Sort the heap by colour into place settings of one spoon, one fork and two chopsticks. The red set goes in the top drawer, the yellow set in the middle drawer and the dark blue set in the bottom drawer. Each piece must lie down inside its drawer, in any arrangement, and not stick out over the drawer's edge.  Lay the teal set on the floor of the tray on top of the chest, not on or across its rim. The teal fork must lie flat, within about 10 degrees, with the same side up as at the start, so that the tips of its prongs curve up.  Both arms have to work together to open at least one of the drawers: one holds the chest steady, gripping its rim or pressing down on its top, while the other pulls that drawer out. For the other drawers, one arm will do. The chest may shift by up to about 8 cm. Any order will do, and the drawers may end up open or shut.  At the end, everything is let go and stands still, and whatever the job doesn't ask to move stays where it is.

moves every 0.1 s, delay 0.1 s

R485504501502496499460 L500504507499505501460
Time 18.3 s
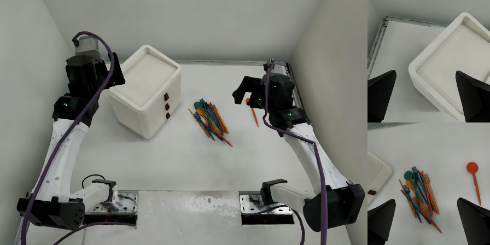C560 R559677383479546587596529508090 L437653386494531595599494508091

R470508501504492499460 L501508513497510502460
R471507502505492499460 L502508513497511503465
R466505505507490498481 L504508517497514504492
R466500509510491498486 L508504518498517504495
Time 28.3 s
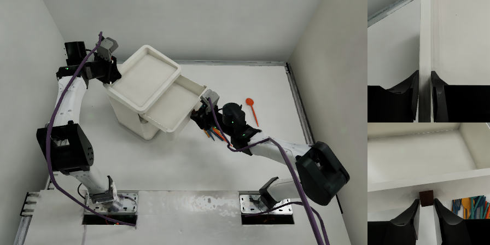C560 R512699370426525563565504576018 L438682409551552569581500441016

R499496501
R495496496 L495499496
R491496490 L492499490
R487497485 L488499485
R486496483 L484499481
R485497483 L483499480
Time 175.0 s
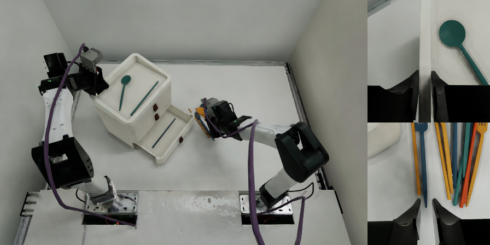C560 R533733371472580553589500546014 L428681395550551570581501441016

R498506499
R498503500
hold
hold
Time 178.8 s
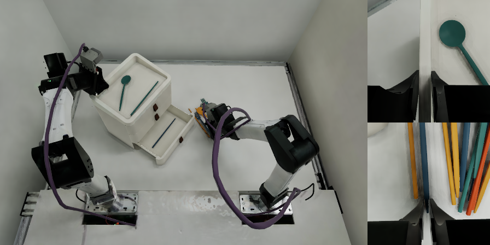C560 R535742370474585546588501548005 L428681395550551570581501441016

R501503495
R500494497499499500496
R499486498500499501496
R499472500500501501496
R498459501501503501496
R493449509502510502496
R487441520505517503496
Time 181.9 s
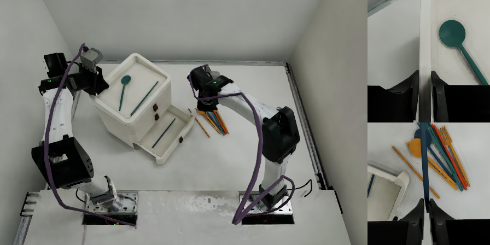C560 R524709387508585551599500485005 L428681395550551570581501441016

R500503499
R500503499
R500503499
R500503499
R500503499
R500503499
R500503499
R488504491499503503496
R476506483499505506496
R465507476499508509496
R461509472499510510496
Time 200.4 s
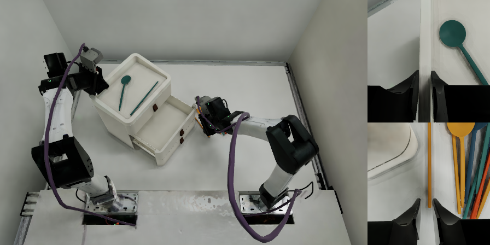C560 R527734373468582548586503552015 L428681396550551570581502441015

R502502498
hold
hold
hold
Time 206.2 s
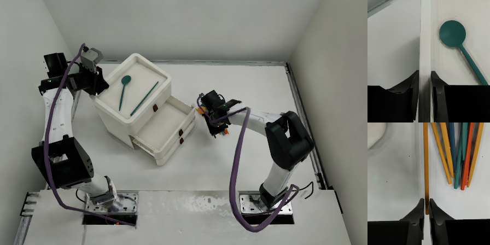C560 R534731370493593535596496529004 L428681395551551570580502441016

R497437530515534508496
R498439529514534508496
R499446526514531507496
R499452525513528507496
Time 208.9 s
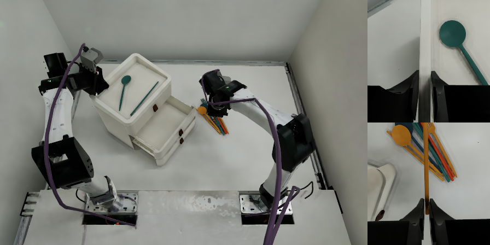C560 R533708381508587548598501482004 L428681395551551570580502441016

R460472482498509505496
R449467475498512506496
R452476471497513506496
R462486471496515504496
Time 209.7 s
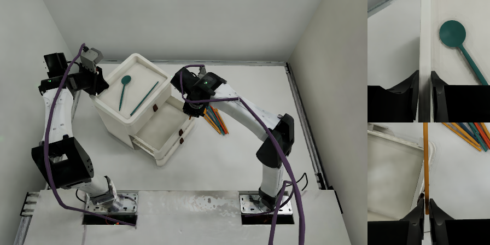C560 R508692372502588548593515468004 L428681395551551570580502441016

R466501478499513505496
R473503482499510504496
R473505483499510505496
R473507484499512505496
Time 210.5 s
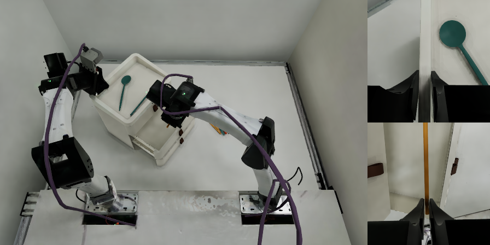C560 R488691361497588547583529453004 L428681395551551570580502441016

R466511485500512506496
R468525486499510502496
R475537489497508498496
R489534495498506496496
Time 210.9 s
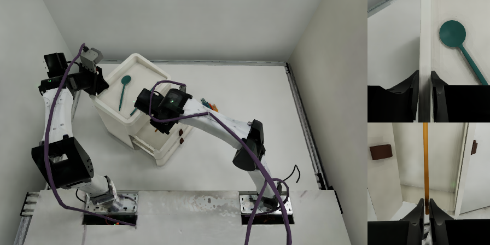C560 R478694357495588548577534446004 L428681395551551570580502441016

R496535501498505494496
R497530502499503494496
R497531502499501494496
R497531502498500494496
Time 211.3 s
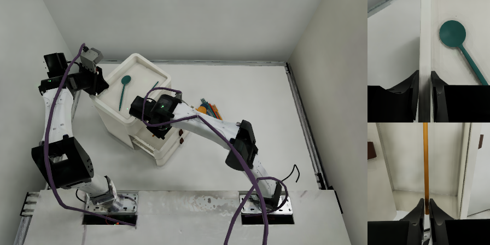C560 R476702357500589545576530442004 L428681395551551570580502441016

R497526501499500495496
R498521501499500496496
R498519501499500496496
R499519501499500496496
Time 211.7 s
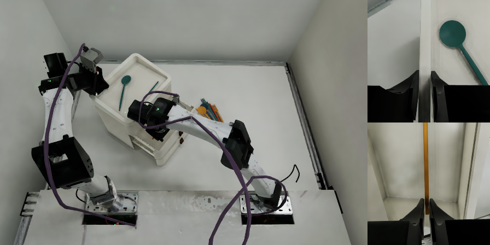C560 R475708358503590544577526441004 L428681395551551570580502441016

R498519501499500497496
R499517501499500497496
R499516501
R500516500499500497496
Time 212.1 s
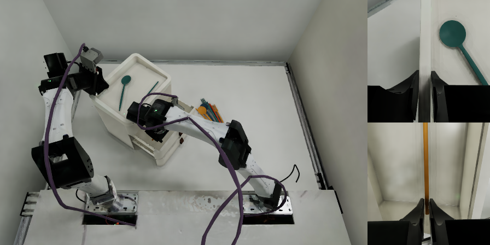C560 R474711358504590543577525441004 L428681395551551570580502441016

R500515500499500497514
R501513500499500497512
R502512499499500497510
R502510500
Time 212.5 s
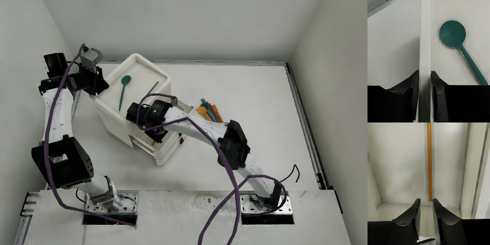C560 R474713358505590543577524441015 L428681395551551570580502441016

R502509499
R502509499
R502507499
R502504500
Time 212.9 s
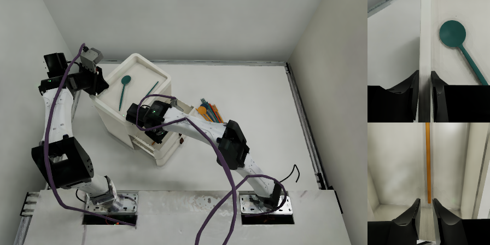C560 R474714358506590543577523441016 L428681395551551570580502441016

R501502500
hold
hold
hold
hold
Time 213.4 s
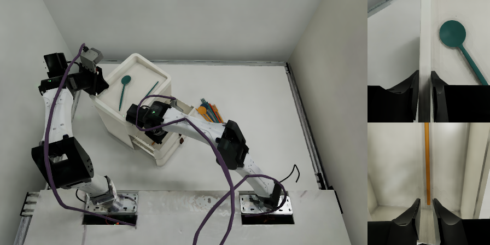C560 R474715358506590543577522441016 L428681395551551570580502441016

hold
R504486507501499501500
R507472514503498502500
R511455522504497504500
R512439528505496506500
R523440530506491505506
R532446527507485502506
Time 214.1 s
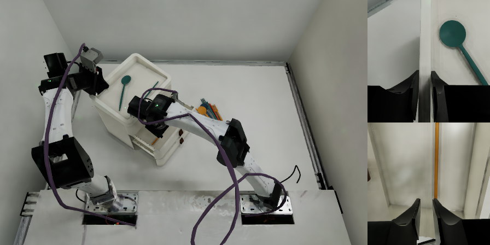C560 R475708364503589545577526442016 L428681395551551570580502441016

R532462515505484499500
R530468513506479499500
R528475514507475500500
R534483514507471498500
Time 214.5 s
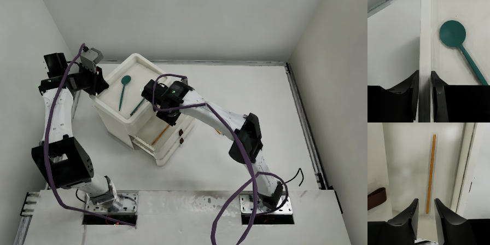C560 R487701371502588548584524452021 L428681395551551570580502441016

R533481515508469499500
R531477520509468501500
R529477521509467502500
R528479519509465501500
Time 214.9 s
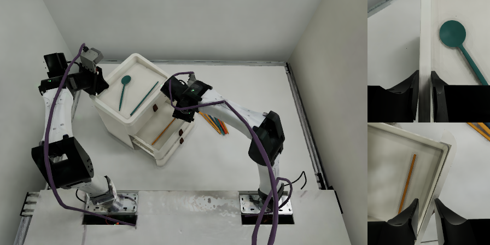C560 R501702374498587550595517474021 L428681395551551570580502441016

R528481518509465501500
R527488517509465500500
R526493517509465500500
R514492513508471502500
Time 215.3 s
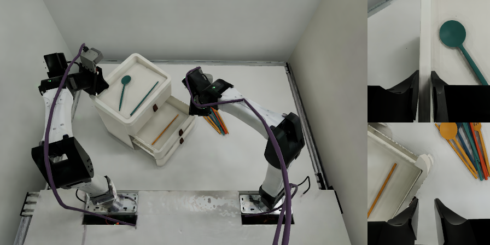C560 R514703378490586550599512499021 L428681395551551570580502441016

R509499513508474503500
R506505513509475504500
R509512513509475503500
R509516513509476504500
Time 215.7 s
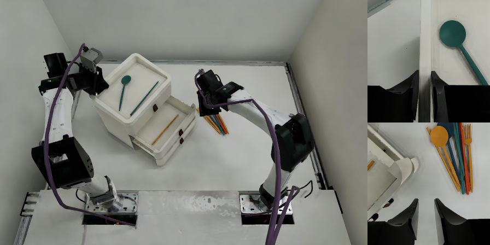C560 R523709380484586548598507519021 L428681395551551570580502441016

R508516518511478505500
R505517519511479505500
R497505517511482506500
R496505518511482507500
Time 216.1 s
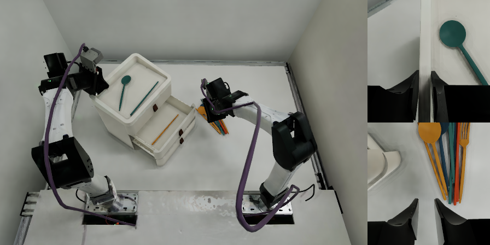C560 R531722381481587545594504534021 L428681395551551570580502441016

R497509519511483506500
R500516516509483505500
R501516514508485504500
R495510513507487505500
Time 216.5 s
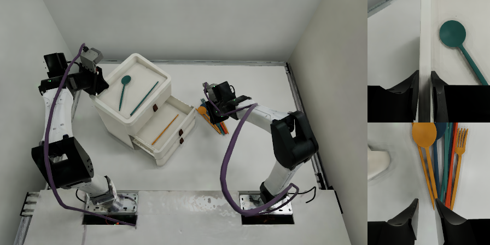C560 R535728383476585547590501543021 L428681395551551570580502441016

R493507512507488505500
R492504512506489506500
R493504511506490505500
R494504509505491505500
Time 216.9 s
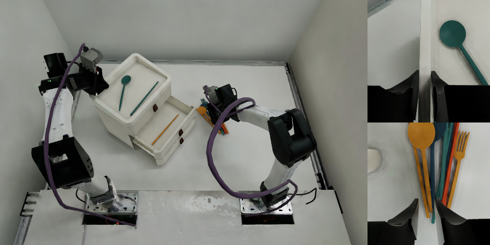C560 R537732385473584547587500549021 L428681395551551570580502441016

R494504507504491505500
R493503507504492505500
R494503507504492505500
R493502507504493505500
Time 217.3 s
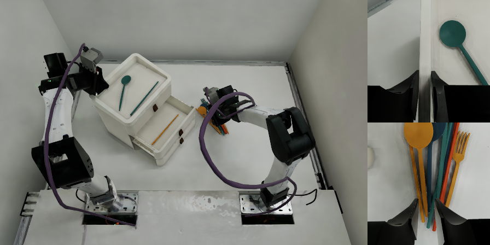C560 R539735386472584547585499552021 L428681395551551570580502441016

R492500506504493505500
R491497506504494506500
R490495505504494506500
R491495504503495506500
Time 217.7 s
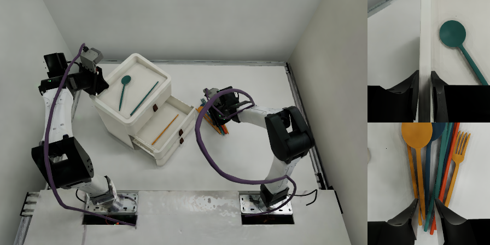C560 R539737386472584547584498554021 L428681395551551570580502441016

R491495504503495506500
R491495504503495506500
R492495504503496505500
R493495503502497503500
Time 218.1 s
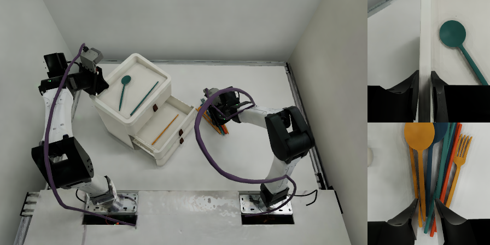C560 R538737387469583547583500556021 L428681395551551570580502441016

R495496502502498502500
R497497501
R499497501
R500498500
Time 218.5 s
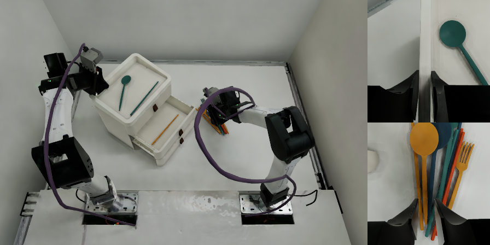C560 R537736387465581547581501558021 L428681395551551570580502441016

hold
hold
R494498508498501502488
R488498516497500504488
R484497521496500506491
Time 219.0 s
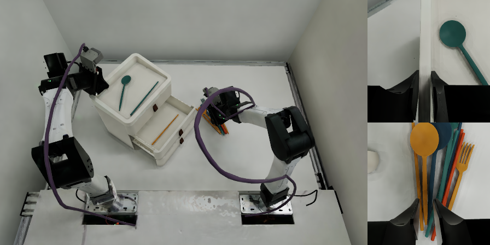C560 R537736388465581547581501558014 L428681395551551570580502441016

R484498521495500506500
R488500515494501505500
R490501511494501505500
R491501509494501504500
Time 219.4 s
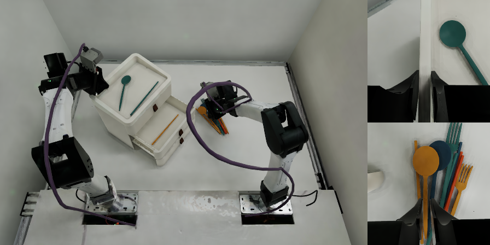C560 R532735394460579546580506560009 L428681395551551570580502441016

R491501509494502504500
R492501509494502504500
R492501509495502504500
R493501508495502503500
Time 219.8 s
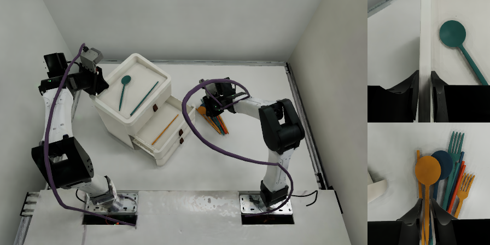C560 R530734396457579544580510560009 L428681395551551570580502441016

R494501506495502503500
R496501505496502502500
R497501503496502502500
R499502502496502501500
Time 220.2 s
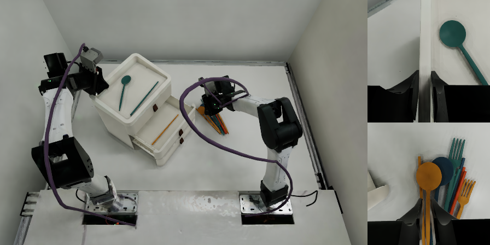C560 R529734398456579543579512560009 L428681395551551570580502441016

R499502502496502501500
R499501503497502501500
R499501502497501501500
hold
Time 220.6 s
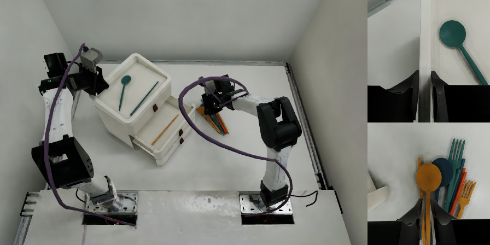C560 R528734398456579542580513559009 L428681395551551570580502441016

hold
hold
hold
hold
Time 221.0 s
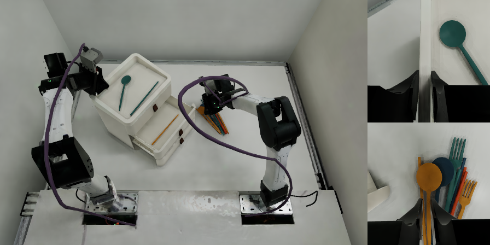C560 R528735398456580540580515558009 L428681395551551570580502441016

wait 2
R500503500
R501505498501501500500
R501509498500501500500
R502511497
R502514496499501499500
R503516495498501499500
R503517494497501499500
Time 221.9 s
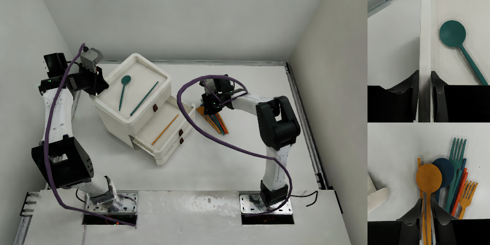C560 R528736398456580540580515558009 L428681395551551570580502441016

R504518493497500499500
R503514494
R503511495
R503508496
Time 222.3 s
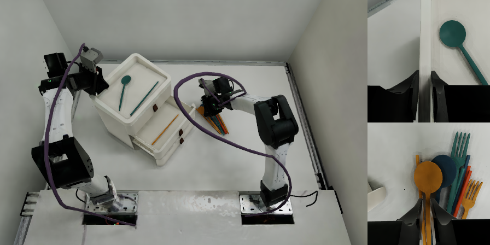C560 R529739398457582538581516557009 L428681395551551570580502441016

R502507496
R502507496
R502507496
R502506496
R502505497
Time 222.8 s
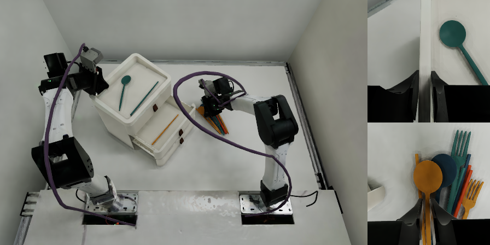C560 R529740397457582538581516557009 L428681395551551570580502441016

R501502499
hold
hold
hold
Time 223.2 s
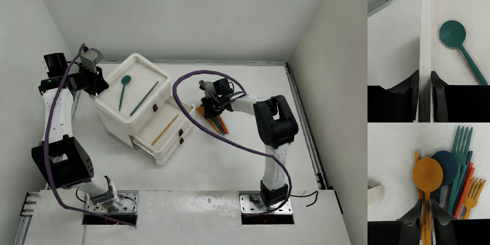C560 R529740397457582538581517557009 L428681395551551570580502441016

hold
hold
R500500499500500499491
R500500499500500499491
R500500499500500499494
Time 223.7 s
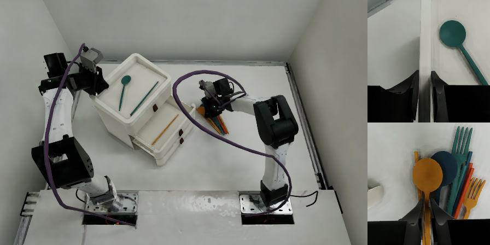C560 R529740397456582538581516557006 L428681395551551570580502441016

R500500499500500499495
R500500499500500499495
R500492500501501500495
R500483502
R502470501502503500495
R504457500502505499495
R509449497502512498495
R512444498504519497495
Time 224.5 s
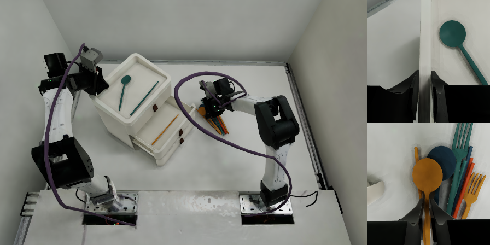C560 R530739395458583537582517555005 L428681395551551570580502441016

R515445498506525497495
R516452495505528496495
R518460490504529495495
R521467485502530494495
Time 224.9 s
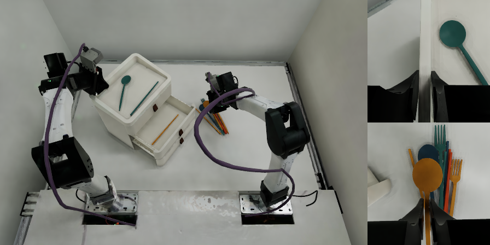C560 R533725396468582548591513539005 L428681395551551570580502441016

R524471483501531494495
R525470484501532494495
R525468484502532494495
R525467485502532493495
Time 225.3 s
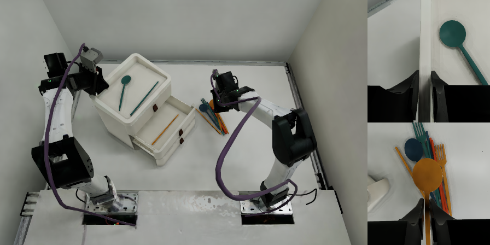C560 R537719392486583554599508514005 L428681395551551570580502441016

R522467487503529494495
R520465492504526495495
R514468497505519496495
R510471500506513497495
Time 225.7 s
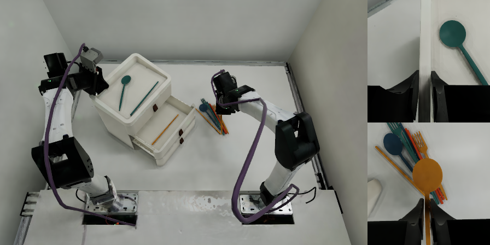C560 R542716389503585553600502491005 L428681395551551570580502441016

R506475501506508498495
R504478502506505499495
R503477503506504499495
R503477504506503499495
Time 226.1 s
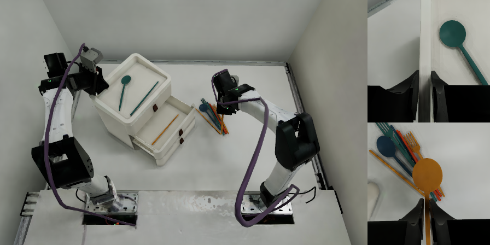C560 R544715388508585553599500484005 L428681395551551570580502441016

R502479504505502499495
R501484504504501500495
R501494501
R501502499
